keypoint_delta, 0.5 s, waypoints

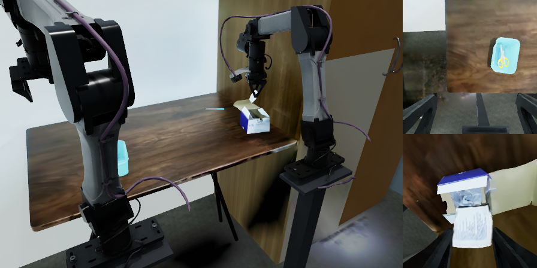R 211 392 1061, 5 100 4, -1 -4 100, 43. L -356 241 641, -21 90 39, 88 0 48, 89. Camera 549, 0 48 88, 100 0 0

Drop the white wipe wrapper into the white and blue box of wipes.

R501512503495496493489503483 L500500500
